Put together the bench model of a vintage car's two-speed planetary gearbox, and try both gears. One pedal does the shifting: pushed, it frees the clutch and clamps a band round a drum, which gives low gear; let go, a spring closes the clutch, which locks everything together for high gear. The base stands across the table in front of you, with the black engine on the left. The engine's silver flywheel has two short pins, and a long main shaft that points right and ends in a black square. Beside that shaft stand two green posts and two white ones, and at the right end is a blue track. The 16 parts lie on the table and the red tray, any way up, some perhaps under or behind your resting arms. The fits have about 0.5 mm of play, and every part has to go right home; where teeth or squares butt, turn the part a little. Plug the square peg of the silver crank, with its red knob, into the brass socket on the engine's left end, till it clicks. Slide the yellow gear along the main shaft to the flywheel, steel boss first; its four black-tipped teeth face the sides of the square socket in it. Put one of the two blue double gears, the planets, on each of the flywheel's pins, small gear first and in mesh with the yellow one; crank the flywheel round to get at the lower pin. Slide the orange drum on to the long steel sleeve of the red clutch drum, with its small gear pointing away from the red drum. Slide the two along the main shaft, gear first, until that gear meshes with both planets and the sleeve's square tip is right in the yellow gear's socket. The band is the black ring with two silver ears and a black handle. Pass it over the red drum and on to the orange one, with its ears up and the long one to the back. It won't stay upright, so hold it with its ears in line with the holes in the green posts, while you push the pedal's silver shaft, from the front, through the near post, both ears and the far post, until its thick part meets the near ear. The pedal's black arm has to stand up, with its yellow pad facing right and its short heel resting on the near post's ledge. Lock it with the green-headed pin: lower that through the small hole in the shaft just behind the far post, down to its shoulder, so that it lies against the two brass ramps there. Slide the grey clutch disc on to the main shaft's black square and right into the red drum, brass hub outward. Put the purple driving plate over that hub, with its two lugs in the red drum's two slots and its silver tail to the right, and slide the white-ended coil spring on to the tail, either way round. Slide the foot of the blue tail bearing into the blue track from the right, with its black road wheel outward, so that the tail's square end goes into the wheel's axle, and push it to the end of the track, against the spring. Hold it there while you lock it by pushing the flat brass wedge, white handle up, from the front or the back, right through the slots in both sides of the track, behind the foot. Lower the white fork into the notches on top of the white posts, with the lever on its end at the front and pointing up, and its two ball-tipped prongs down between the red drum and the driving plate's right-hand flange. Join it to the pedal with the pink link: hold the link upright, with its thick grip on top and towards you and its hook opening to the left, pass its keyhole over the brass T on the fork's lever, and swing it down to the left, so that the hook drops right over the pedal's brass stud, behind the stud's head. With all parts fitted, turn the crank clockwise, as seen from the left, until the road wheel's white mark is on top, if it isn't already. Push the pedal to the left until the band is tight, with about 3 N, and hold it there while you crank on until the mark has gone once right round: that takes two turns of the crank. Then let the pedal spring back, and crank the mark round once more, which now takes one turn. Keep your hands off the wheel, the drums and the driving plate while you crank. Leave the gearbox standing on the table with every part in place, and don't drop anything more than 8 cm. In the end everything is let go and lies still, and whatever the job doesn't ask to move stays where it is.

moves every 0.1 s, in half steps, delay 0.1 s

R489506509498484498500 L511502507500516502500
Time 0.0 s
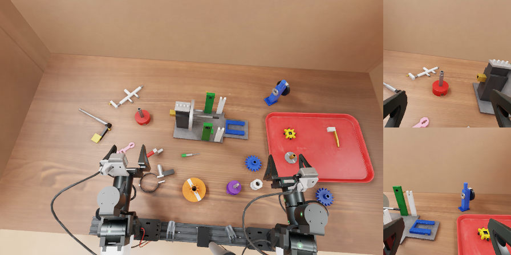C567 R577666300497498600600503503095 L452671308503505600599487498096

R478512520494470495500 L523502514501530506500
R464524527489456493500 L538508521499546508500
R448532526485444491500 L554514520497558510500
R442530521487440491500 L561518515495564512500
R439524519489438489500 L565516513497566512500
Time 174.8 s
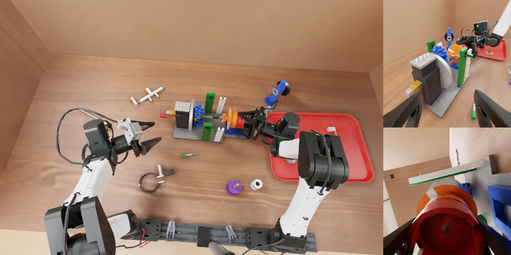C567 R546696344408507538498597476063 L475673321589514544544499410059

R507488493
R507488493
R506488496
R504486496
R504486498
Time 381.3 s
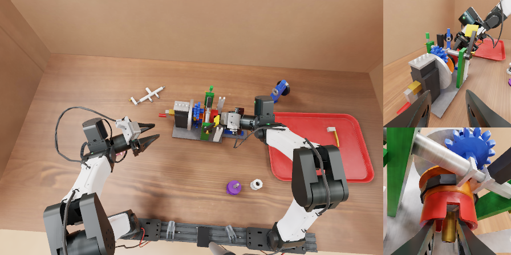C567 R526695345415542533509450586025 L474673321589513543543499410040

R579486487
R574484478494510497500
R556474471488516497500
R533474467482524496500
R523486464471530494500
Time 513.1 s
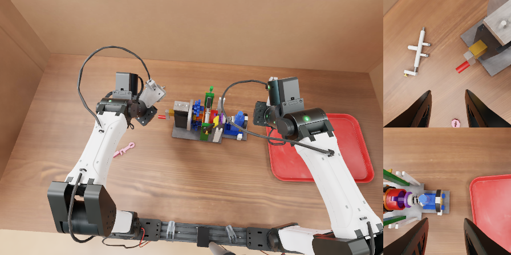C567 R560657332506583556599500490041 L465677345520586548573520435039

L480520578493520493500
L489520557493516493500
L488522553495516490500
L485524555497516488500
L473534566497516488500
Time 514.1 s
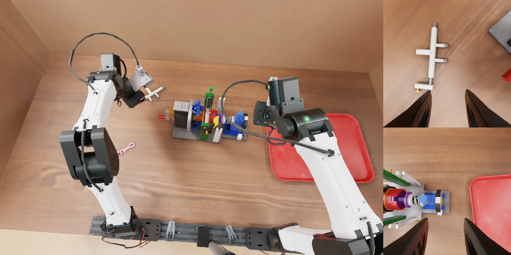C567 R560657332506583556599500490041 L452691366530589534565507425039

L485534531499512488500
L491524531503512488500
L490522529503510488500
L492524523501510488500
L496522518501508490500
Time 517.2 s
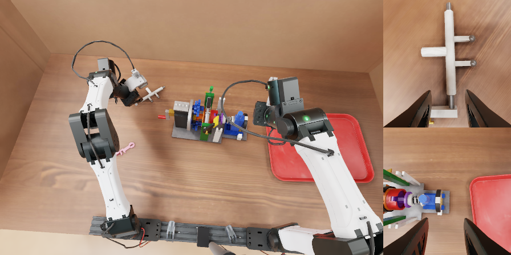C567 R560657332506583556599500490041 L446711377541586529558499419039

L520528500
L520528498
L524530494494498499500
L523530492492498499500
L521524492494498499500
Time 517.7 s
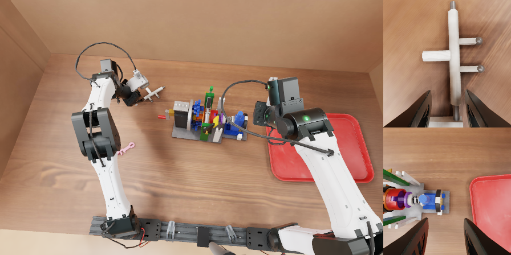C567 R560657332506583556599500490041 L447714379541586530558501419039

L518520495
L515516493
L517516491
L517514493
L517514493
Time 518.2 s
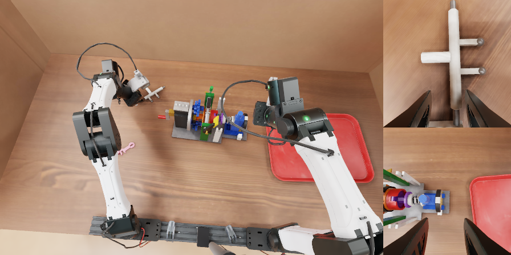C567 R560657332506583556599500490041 L447715379541586530559501419039

L515514493
L513512493
L507512491
L501510492
L500506496
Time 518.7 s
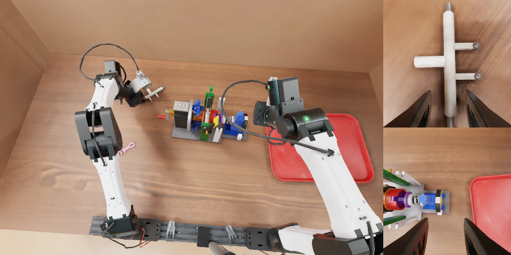C567 R560657332506583556599500490041 L449716378542586529559498419039

hold
hold
hold
L498500500502500502460
L498500500502500502460
L500498498500500502486
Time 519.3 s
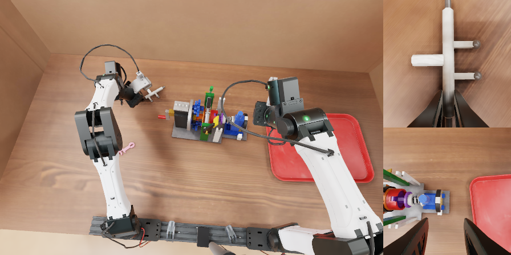C567 R560657332506583556599500490041 L449717378542586529559499420013

L500498498500500502488
L500498498500500502488
L500498498500500502488
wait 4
R487506489491492511494 L498470498
R472510478480482520494 L498442498
R464508475476476524500 L502412496
R458496483482476526500 L506386499508502503490
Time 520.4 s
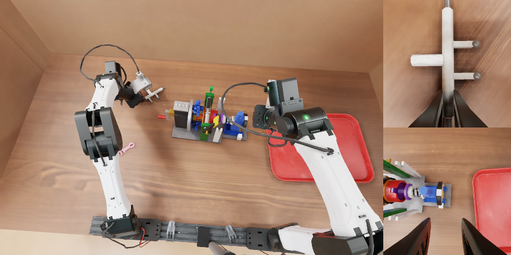C567 R559660329501588548600502493036 L450716376542587526559495420013

R459486487488476527500 L509362509516502505490
R467482493494482521500 L506366522522502504490
R469484493494482521500 L511358515529502506490
R469486489490482521500 L518362496527504508490
R467486485488480523500 L526362478523504508490
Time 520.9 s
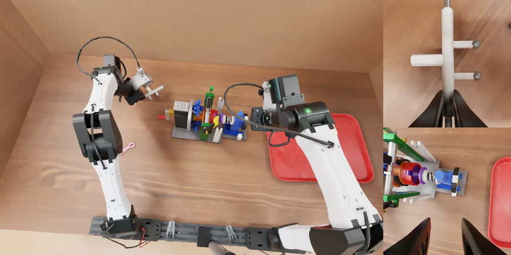C567 R554662326487591538599513502036 L451706374540588524558495419013

R471484492492484521500 L523388484518504504490
R469484493494482523500 L520400474516504505490
R469484489492482523500 L519410460515502507490
R467486485488480525500 L524402450515504507490
R471484490492482521500 L521404468518502504490
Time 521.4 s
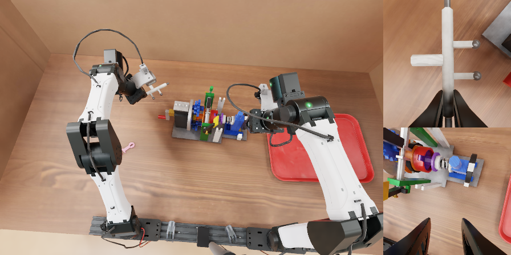C567 R550663322473593525596525510036 L457691367536589528555504417013

R471484492492482521500 L519402466520502504490
R469484489492482523500 L518410452519502506490
R465486487490480525500 L521408444519504508490
R471484490494484523500 L517416462519502506490
R471482492494482523500 L515418459520502504490
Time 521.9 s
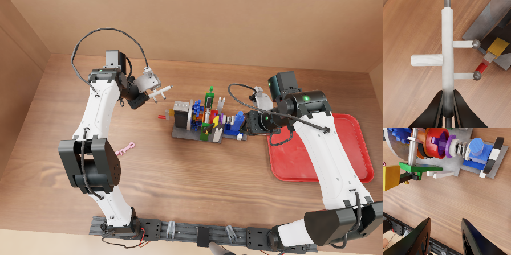C567 R545664318462592512592536515036 L461679357533589532552511415013

R469482489490482525500 L515428445518502504490
R465484487488480527500 L518424432519504506490
R471484492494484523500 L514426455518502504490
R471482492494484523500 L512432451520502504490
R471482488492484525500 L509446437516502505490
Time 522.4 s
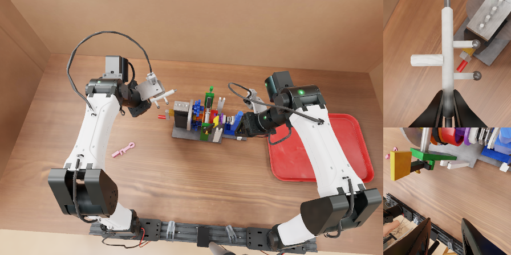C567 R541665315453588498586547519036 L465670346531587538549520415013

R467486487488482527500 L514448423519502506490
R471484494494486523500 L510446447518502504490
R480480502502490518500 L509454445521502506490
R486476505505494514500 L509468435519504510490
R488476503505496512500 L513474419519506512490
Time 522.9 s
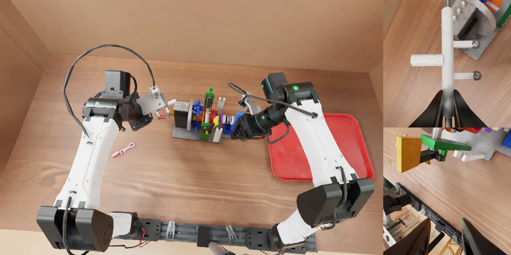C567 R538666312446583488580555522036 L468666333528586542545527415013

R490480505505498510500 L507466445519504508490
R492482505503498510500 L510474447519506512490
R494486502503500508500 L513488441518508519490
R496492502 L520494426520510522490
R498496502 L508484453519504516490
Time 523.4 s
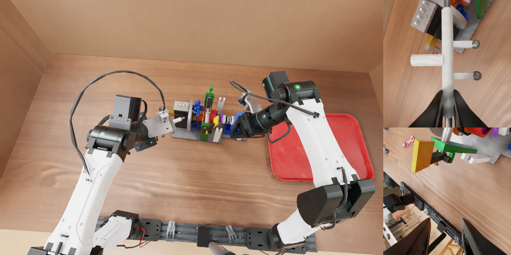C567 R536664313443581488578558524036 L472667318523586546535537414013

L506490457522504520490
L510504453520506526490
L510506453518506525490
L500502458526506526490
L496506456532508527490
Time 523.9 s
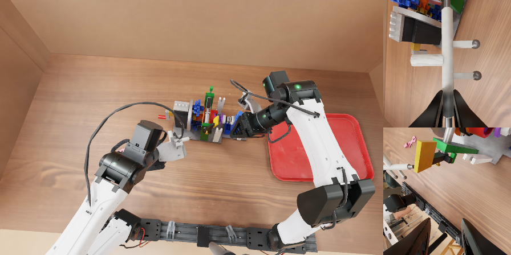C567 R536664313442581488577559523036 L478670306516584552518549415013

L498506458539510531490
L501500470543510529490
L522486494543508531490
L541474511539506535490
L556462527533502531490
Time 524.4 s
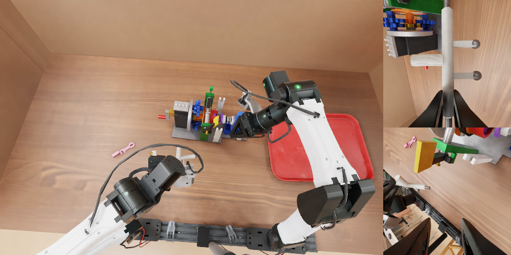C567 R536664313442581488577559524036 L484675296511575565492566425013

L561452539526498526490
L570434548525498516490
L552430540524496502490
L555446534520498502490
L567456531518500504490
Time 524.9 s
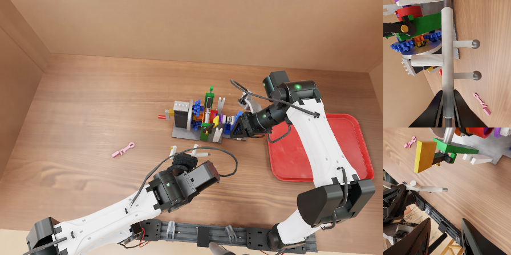C567 R536663313442581488577559524036 L496674300499570571473568432013

L581462531517502507490
L562462527516500503490
L554462524516498499490
L550462522516498497490
L550466520514498497490
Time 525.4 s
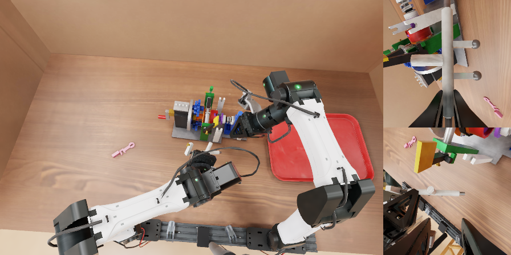C567 R536663313442581488577559524036 L508675303495568574464568436013

L542468519514498497490
L536466517514498495490
L531464515513498493490
L531464515513498493490
L529464516511498493490
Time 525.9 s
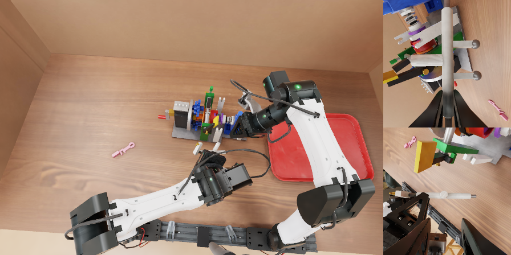C567 R536663313442581488577559524036 L514676304494566575460567438013

L529464516511498493490
L529464516511498493490
L525464514511498493490
L519464514509496491490
L515462513509496491490
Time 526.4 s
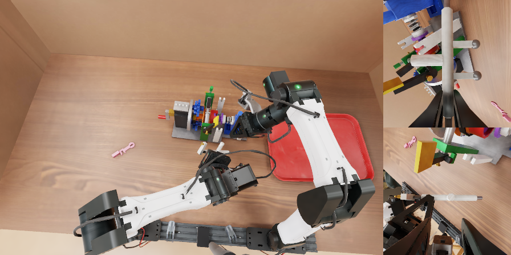C567 R536663313442581488577559524036 L518677304494565576458567439013

L513462513509496491490
L511464513509496491490
L511464511509496491490
L507472509507496493490
L502482506506498496490
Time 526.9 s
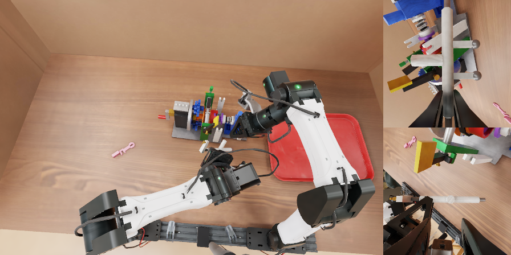C567 R536664313442581488577559524036 L519674305495563577461570440013

L500490502
L500494500
L500496500
hold
R493510491496498498500
R489520483494496499500
R482530481494496499500
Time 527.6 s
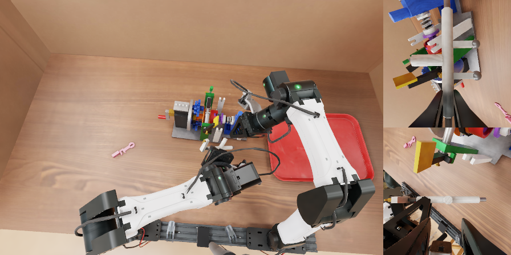C567 R536664313442581488577559523036 L519673306495562579462571441013

R478540482494496499500
R474540480496496498500
R474538480
R476532482
R479528484498500500500
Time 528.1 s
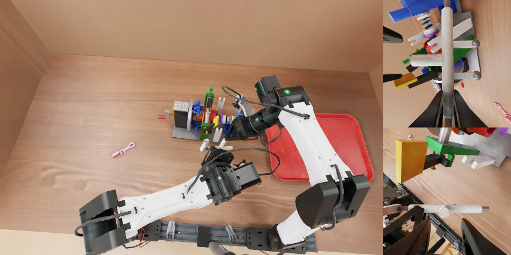C567 R533670313443581488577558524036 L519673306495562579462571441013

R481524486
R482522481
R486516481
R486516479
R486516481
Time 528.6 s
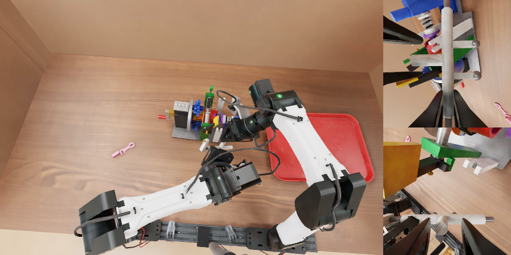C567 R530674313443581489578558524036 L519672306495562579462572441013

R486516481
R489512485498498500500
R489508489500498500500
R491506489
R493508487
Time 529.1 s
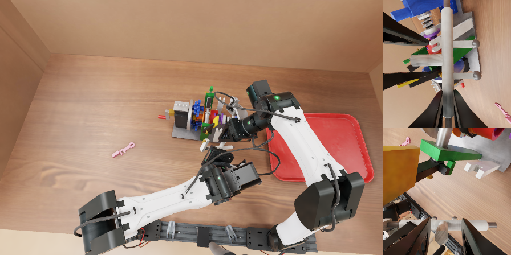C567 R529675314442581489578558524036 L519672306495562579462572442013

R495508484
R495508486
R495508484
R495508484
R495504486
R497500492
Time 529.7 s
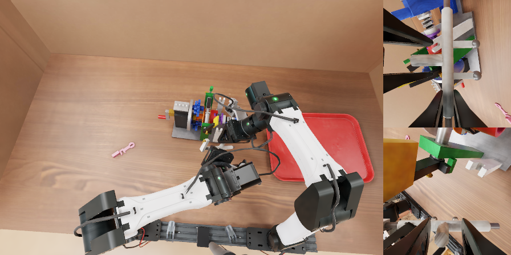C567 R528676313442581489578558524036 L519672306495562579462572442013

hold
hold
hold
hold
hold
R500502500500500500464
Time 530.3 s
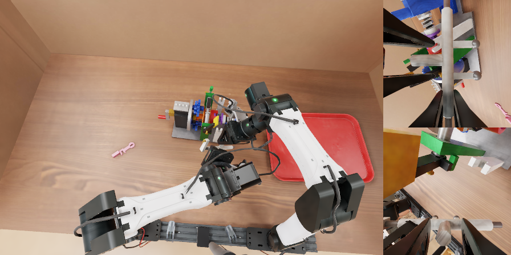C567 R528676312443581488577558524036 L519672306495562579462572442013

R500502500500500500464
R500500500500500500488
R500502502500500500488
R500502502502500500488
hold
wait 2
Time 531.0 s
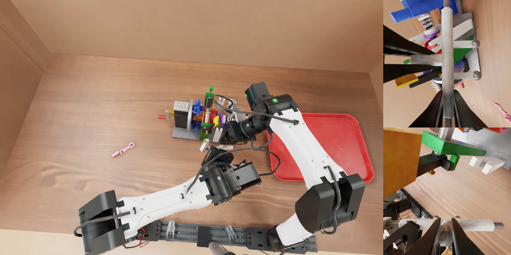C567 R528676312442581488577559524013 L520672306495562578462572441013

hold
L498500500500500502516
L498500500500500502516
L498500500500500502512
hold
R498498496
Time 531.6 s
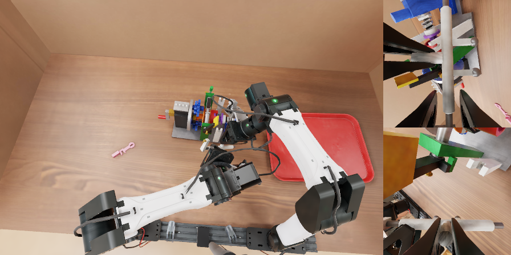C567 R528676312443582490578558525013 L520672306495562578462572441027

R498498496
hold
R498498498
L501492488
R498496498 L502484476
L508464457
L512446447501496490500
L512452457503494484500
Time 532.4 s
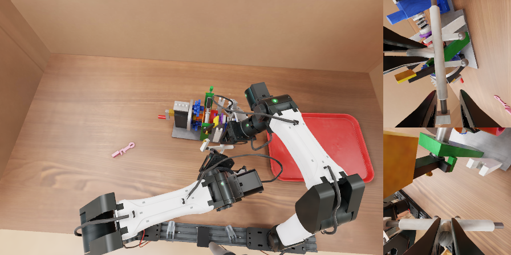C567 R528676312443581489578558525013 L518670300493563578455567441027

L484464471500482476500
L450476480496472476500
L459482487496476478500
R507486513508492499490 L456500498496474472500
R512474527514482499490 L442522507492470477500
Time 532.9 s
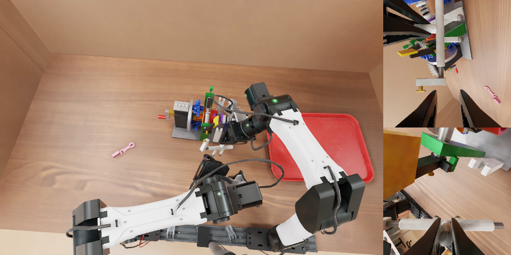C567 R528676312442581489577558525013 L513663294492563577465571438027

R516466543522478498490 L426536508488468481500
R516474551528474498490 L420544509486466481500
R522482546528472496490 L418550501486464479500
R524488542526474496490 L430548498488468481500
R524490542530472494490 L432550498488464477500
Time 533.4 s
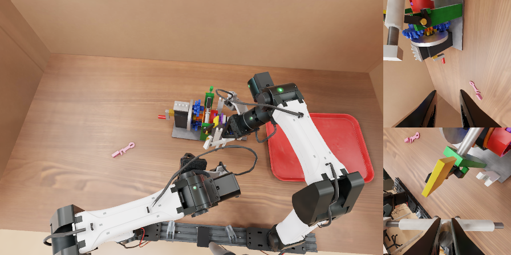C567 R529668316443581489571556543013 L498666296485568572486571431027

R525492540532468493490 L430554498486460477500
R521498532526474494490 L446546497488466481500
R521500530528472494490 L450546498488464479500
R518502527530470494490 L446548501488460477500
R518500529534466493490 L440550505486454475500
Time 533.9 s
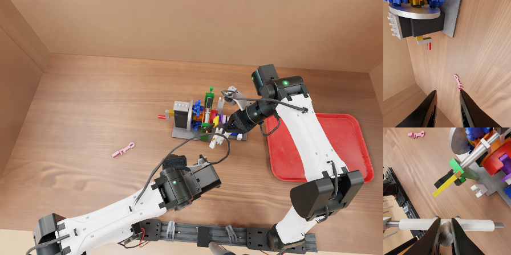C567 R531664319444583493561547564013 L485672296479573565510568427027

R520500526536462493490 L446548507486454475500
R521498530538462493490 L457546510486452475500
R519500533537460491490 L463544511486452475500
R518502545537460491490 L469542513486452473500
R517508555538460493490 L471542514486452475500
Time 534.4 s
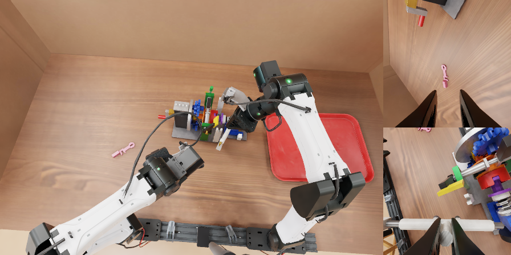C567 R531662322445584497544532584013 L475676299473579555538562431027

R514522573536462493490 L475542514486452475500
R514528589536462493490 L477538516488452475500
R514526569526474494490 L489528511492466479500
R509532563522478494490 L491524513494468480500
R505532564522482494490 L491520513494470480500
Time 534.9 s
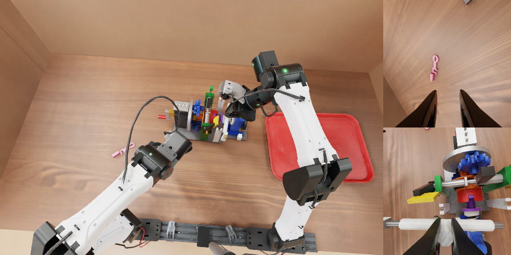C567 R531664333445584502522512597013 L469681302469585543564552443027

R504534568522484496490 L489520515495468482500
R507534554516490495490 L497516512497474484500
R503530540510494495490 L495516516496472482500
R501524532508498495490 L490516519498468480500
R498524528506500496490 L488516521498466480500
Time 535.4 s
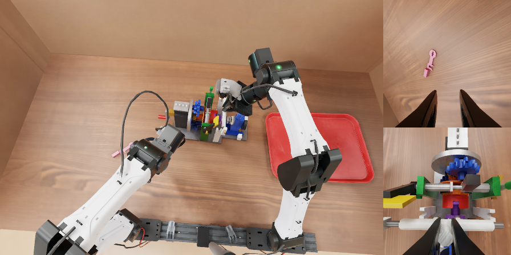C567 R530668341445583504511502599013 L465684304469588536577545455027

R502524524504502496490 L497512514497476484500
R502526520 L499512514497480486500
R499530516 L497512514499480486500
R497534512498502494490 L493512515499476486500
R495538510496502494490 L493512517499476484500
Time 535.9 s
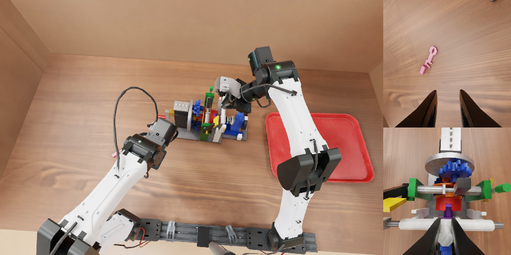C567 R529668343444583508511498599013 L462685305470590532584540464027

R495540508493502493490 L493514517497476484500
R499538508493504493490 L499512514497482488500
R501538508493504493490 L505510512499488490500
R505534510494504495490 L507508509499492492500
R505534508494504495490 L507506509499492492500
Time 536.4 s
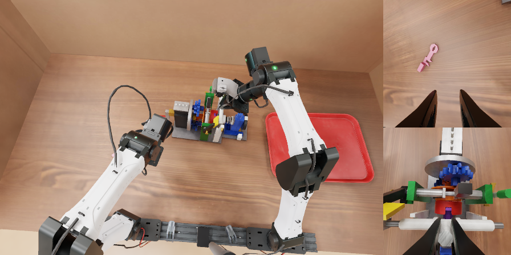C567 R527669344444583508509497600013 L460686307472592528589536473027

R505534508494504495490 L505506510499494494500
R505534508494506495490 L505506510499494494500
R504530506494504495490 L504506506498496496500
R504518504496504494490 L502504504
R502506502
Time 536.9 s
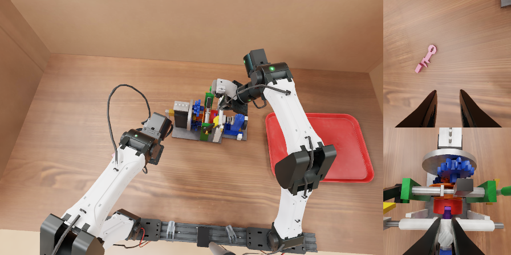C567 R528673344446584506510499599013 L461686307473592527591534475027

hold
R500496500
R500496500
R500494500
R500496500
R500496500
R500496500
R500496500
R500496500
R500496500
R500496500
R500496500
R500496500
R500496500
R500496500
R500496500
R500500498
R502506496498500500490
R501510494
R501514494
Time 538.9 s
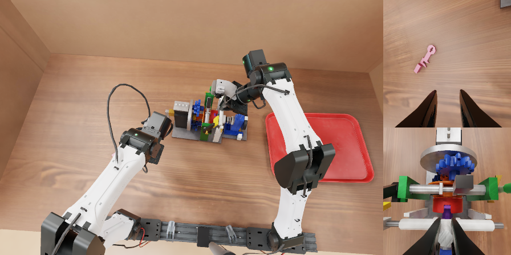C567 R528674344447585506511500599013 L461686308473593527591533475027

R502516496500500500490
R502512496
R500504498504502502490
R500494500
R502486498
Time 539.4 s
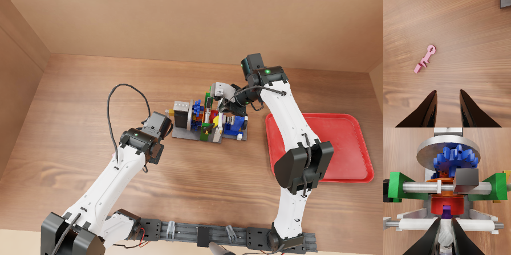C567 R528678345447585505511501599013 L461686308473593527591533475027

R502482498
R500482498
R502482498
R502482498
R500482498
R502484498
R502490498
R502498498
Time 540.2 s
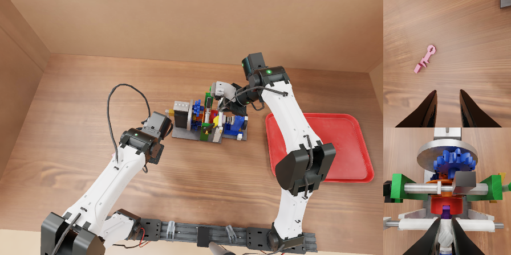C567 R528676345447584507512499599013 L461686308473593527591533475027

R500504498
R500504500
hold
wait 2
R500504498
R502506498
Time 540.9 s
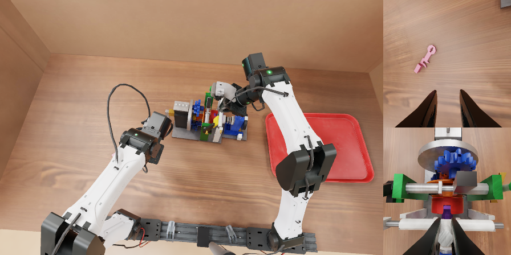C567 R528676345447584507512499599013 L461686308473592527591534476027

R502510496
R502508496498500500490
R502506496
R502504498
R502508498
